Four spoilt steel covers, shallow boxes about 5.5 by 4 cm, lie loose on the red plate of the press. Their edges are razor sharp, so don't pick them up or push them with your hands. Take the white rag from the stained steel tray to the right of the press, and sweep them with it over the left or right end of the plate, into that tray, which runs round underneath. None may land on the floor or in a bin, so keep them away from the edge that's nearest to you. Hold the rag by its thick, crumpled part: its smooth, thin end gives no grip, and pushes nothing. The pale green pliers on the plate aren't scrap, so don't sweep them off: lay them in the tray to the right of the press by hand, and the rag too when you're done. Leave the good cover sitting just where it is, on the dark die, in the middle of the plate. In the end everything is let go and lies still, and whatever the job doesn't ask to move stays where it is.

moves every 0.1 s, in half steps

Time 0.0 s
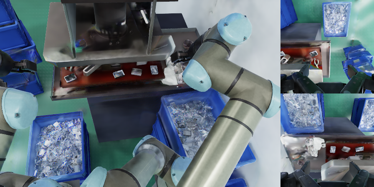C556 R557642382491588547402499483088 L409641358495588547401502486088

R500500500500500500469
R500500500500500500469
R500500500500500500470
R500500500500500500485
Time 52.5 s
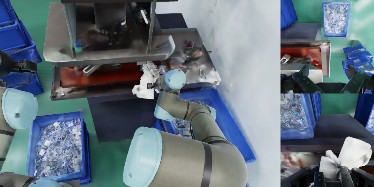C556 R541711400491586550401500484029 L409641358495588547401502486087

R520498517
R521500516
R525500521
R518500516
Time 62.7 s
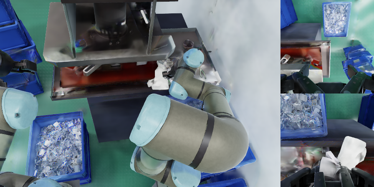C556 R559708413493591540401499483029 L409641358495588547401502486087

R518492506
R517494504
R511496504
R514490507504500499490
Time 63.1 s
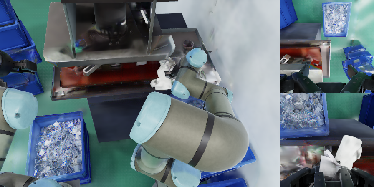C556 R562707414493591541401499483029 L409641358495588547401502486087

R520484509506500501490
R526478512508500501490
R525480511507500502490
R518484509506500501490
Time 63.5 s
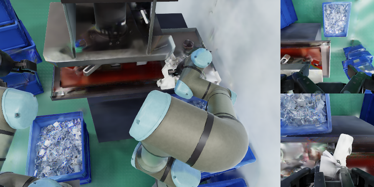C556 R566704416492589545401499483029 L409641358495588547401502486087

R511490504
R503496503
hold
hold
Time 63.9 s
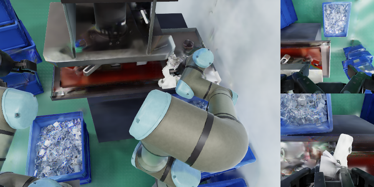C556 R567704416492589545401499483029 L409641358495588547401502486087

hold
hold
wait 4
R505502509
R519514536503494500490
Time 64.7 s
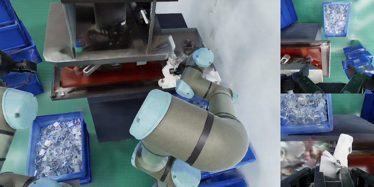C556 R568704418492589546401500483029 L409641358495588547401502486087

R536532572504488502490
R554554603505482503490
R567576621505480503490
R575596625507478502490
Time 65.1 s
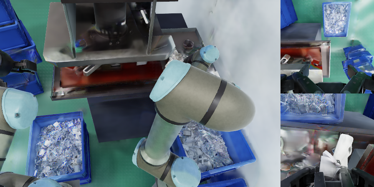C556 R577714436485587547404499472029 L409641358495588547401502486087

R574608615507478502490
R568608597507480502490
R553596573507484502490
R534566544506490501490
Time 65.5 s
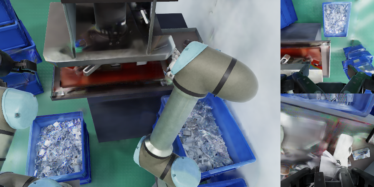C556 R588732453479584549408499461029 L409641358495588547401502486087

R515532518
R505508503
hold
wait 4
R503512500
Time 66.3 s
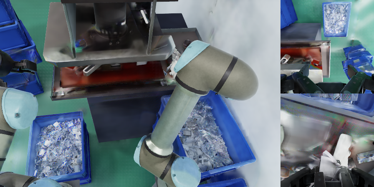C556 R590735454478584550408500460029 L409641358495588547401502486087

R507522502
R510532502
R508524501
R508526501
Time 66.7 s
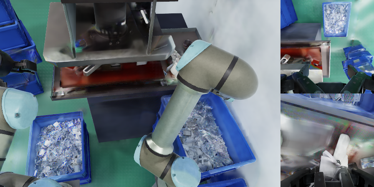C556 R591739455478584550408500460029 L409641358495588547401502486087

R508526501
R510532502
R507524502
R504514502500500500532
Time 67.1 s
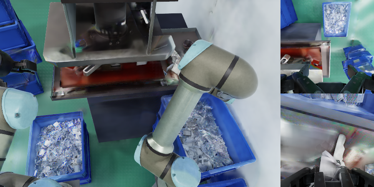C556 R593744455478584550408500460029 L409641358495588547401502486087

R500504500500500500532
R500500500500500500532
R500500500500500500523
R500500500500500500511
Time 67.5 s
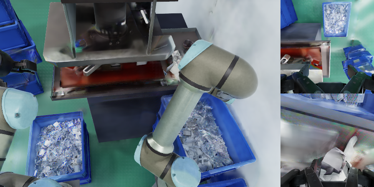C556 R593744455478584550408500460061 L409641358495588547401502486087

hold
hold
hold
hold
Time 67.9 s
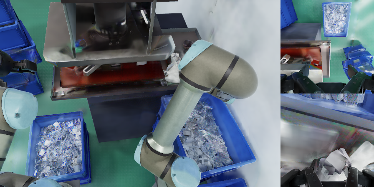C556 R593744455478584550408500460061 L409641358495588547401502486087

hold
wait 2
R500488497
R501476494
R502466493
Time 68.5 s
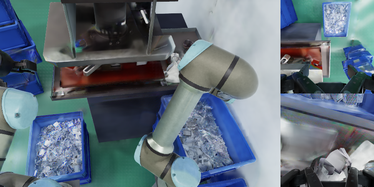C556 R593742454478584550408500460061 L409641358495588547401502486087

R501472494
R501472494
R499472493
R501466492
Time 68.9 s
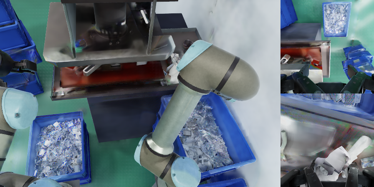C556 R593737453478584550408500460061 L409641358495588547401502486087

R501466492
R502466493
R502470493
R501470492500500500515
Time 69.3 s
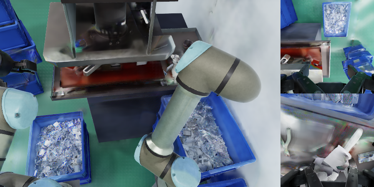C556 R593732452478584550408500460061 L409641358495588547401502486087

R501468492500500500515
R501466492500500500515
R501466492
R502470493
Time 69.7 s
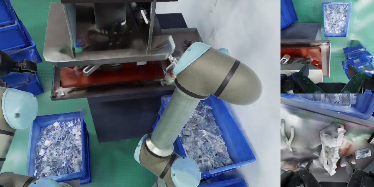C556 R593727451478584549408500460076 L409641358495588547401502486087

R502470493500500500512
R501470492500500500512
R501466492500500500511
R502474493
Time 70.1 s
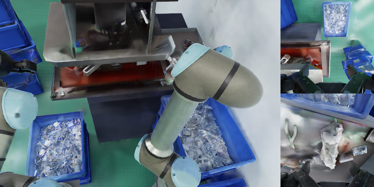C556 R594721449478584549408499460088 L409641358495588547401502486087

R502486496
R500494500
hold
hold
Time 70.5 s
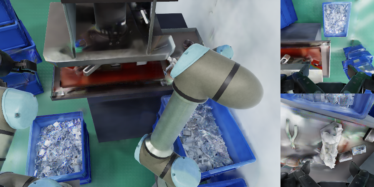C556 R594720449478584549408499460088 L409641358495588547401502486087

hold
hold
hold
hold
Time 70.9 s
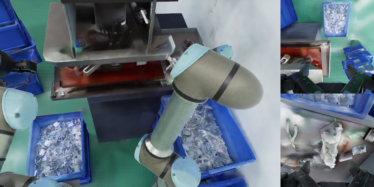C556 R594720449478584549408499460088 L409641358495588547401502486087

hold
hold
hold
hold
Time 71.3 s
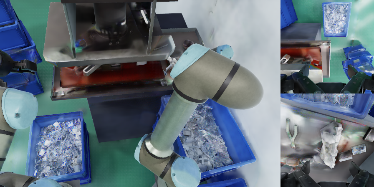C556 R594720449478584549408499460088 L409641358495588547401502486087

hold
hold
hold
hold
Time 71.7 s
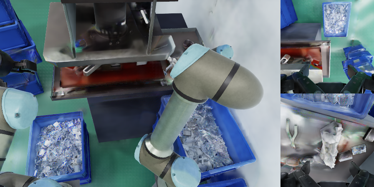C556 R594720449478584549408499460088 L409641358495588547401502486087

done
